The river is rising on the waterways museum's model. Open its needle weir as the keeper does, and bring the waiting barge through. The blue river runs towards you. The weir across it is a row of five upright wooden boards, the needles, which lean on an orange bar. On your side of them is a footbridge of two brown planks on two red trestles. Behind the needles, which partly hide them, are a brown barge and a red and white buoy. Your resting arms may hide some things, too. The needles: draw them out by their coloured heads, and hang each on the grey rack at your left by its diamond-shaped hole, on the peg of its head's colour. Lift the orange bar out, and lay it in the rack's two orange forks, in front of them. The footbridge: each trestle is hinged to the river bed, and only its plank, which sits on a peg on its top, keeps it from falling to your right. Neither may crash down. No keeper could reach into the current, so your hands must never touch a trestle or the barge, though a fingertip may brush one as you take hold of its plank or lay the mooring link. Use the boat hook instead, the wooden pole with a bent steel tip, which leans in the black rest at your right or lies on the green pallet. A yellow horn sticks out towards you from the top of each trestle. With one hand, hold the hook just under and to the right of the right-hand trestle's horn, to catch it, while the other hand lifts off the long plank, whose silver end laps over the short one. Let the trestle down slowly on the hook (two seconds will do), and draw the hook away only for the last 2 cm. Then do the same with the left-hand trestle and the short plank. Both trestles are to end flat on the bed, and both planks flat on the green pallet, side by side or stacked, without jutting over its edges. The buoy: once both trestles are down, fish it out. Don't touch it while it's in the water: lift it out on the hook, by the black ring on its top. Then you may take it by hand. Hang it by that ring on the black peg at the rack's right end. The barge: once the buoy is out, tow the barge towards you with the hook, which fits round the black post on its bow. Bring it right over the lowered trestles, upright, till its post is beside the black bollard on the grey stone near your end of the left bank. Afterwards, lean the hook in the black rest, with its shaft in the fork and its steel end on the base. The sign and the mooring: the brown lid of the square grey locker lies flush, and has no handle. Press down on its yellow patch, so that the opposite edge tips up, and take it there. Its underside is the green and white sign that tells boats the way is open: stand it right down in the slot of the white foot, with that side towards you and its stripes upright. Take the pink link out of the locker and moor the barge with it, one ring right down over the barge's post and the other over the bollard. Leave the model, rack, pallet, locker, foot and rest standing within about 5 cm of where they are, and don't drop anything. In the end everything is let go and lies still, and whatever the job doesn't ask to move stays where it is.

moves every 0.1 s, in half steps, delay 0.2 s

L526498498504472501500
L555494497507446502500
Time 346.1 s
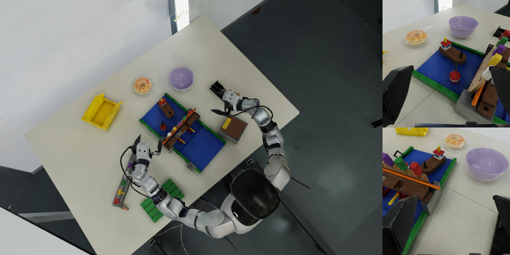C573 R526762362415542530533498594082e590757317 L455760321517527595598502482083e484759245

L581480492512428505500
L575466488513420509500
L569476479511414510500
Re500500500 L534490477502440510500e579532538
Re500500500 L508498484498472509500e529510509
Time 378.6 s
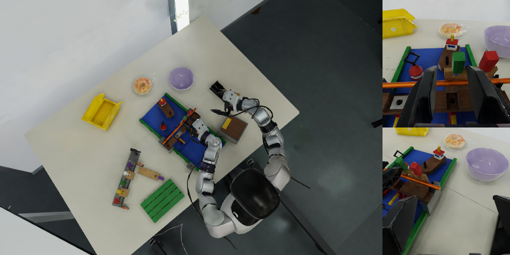C573 R526762362415542530533498595082e590757317 L493773344429520567570505572030e513766268

L507498502
L504500501
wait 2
Re500500500 Le496498501
L501500506502502500500
L502500510
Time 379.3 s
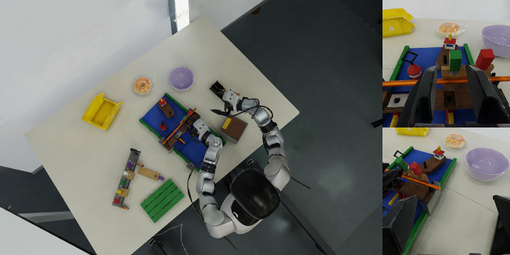C573 R526762362415542530533498595082e590757317 L494773344430520568571505571030e513766268

L498500509
L499502504
L485506516
L470510530
L473510523
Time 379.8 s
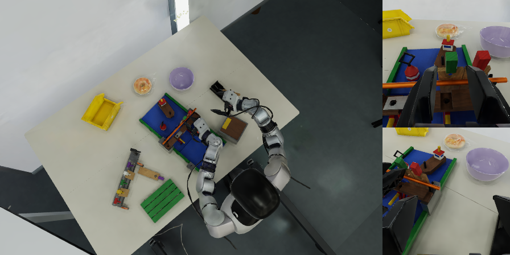C573 R526762362415542530533498595082e590757317 L494773346430519569571504570030e513765269

L482510509
L492504500500500500477
L496500501502500500477
L498498500502500500488
L498498499500500500495
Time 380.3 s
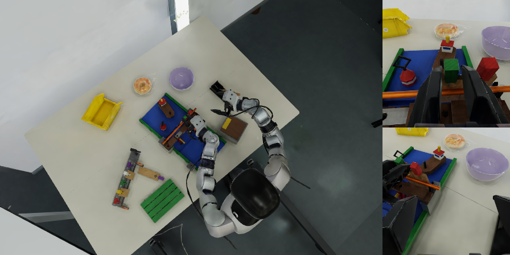C573 R526762362415542530533498595082e590757317 L491774349431520569571504570013e513763271

L498500499500500500495
L498500499500500500495
L493486504495500495490
L490470509489500488490
L497428505491500488490
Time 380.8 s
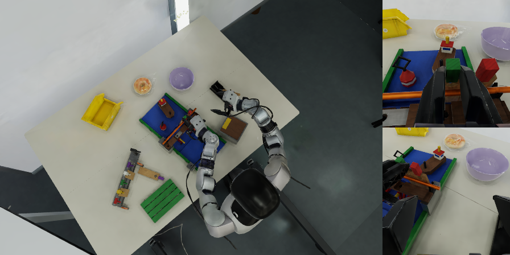C573 R526762362415542530533498595082e590757317 L490774349431521569571504570013e512761272

L505398495494500491490
L495388470497496497490
L475394449497492497490
L441438418499484496490
L419474398501480496490
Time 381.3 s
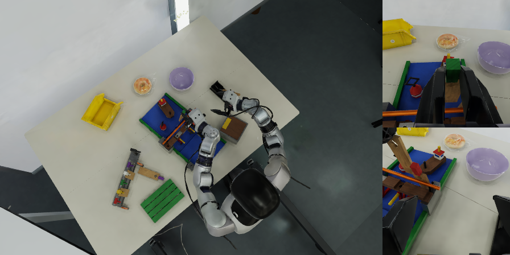C573 R526762362415542530533498595082e590757317 L488753346429526566569504572013e508757273

L406496385501476498490
L406494385501478498490e471542451
L406496385501478498490e478538454
L399496383501476498490
L400500379502474500490
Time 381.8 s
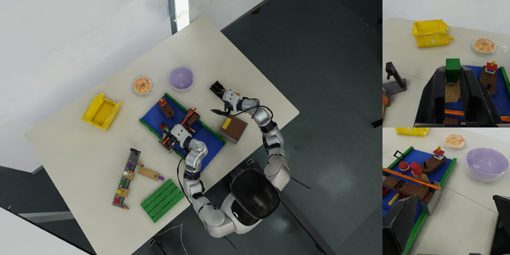C573 R526762362415542530533498595082e590757317 L465751319418529550553502585013e498763262

L408506379501478498490
L419512374501480496490
L428516369500484494490e485522438
L438522367500486494490e489522429
L439524363499486496490
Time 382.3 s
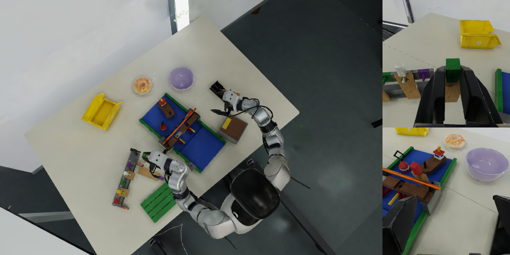C573 R526762362415542530533498595082e590757317 L447754293411531535537502593013e493768250

L440538391497488495490
L442554426498492490490
L448564465499496488490
L453564487497496488490e498500459
L473540500499498494490
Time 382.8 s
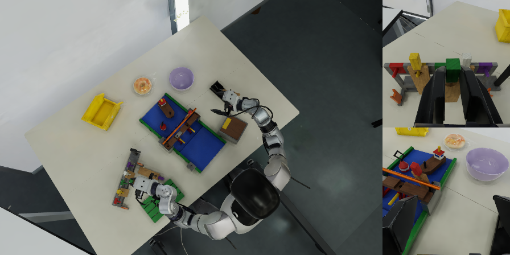C573 R526762362415542530533498595082e590757317 L434764272411537527530502595012e492772235

L487520499
L495506497
L497504495
L496504493
L498502492
